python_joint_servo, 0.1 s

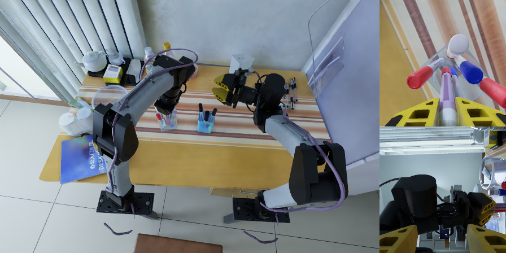R joints 8 88 51 38 -64 91, 362 -58 283, 31 95 1, -1 1 -100, 44. L joints -28 111 105 -85 -15 -97, 335 127 165, 10 23 -97, 93 -36 1, 14. Camera -91 18 826, 47 1 -88, 5 -100 1
right.servo_j([0.143, 1.538, 0.883, 0.662, -1.113, 1.590])
right.gripper.move(0.044)
left.servo_j([-0.495, 1.935, 1.832, -1.491, -0.255, -1.701])
left.gripper.move(0.014)

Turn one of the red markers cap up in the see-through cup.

right.servo_j([0.127, 1.541, 0.902, 0.654, -1.247, 1.592])
left.servo_j([-0.501, 1.866, 1.911, -1.588, -0.272, -1.697])
left.gripper.move(0.009)
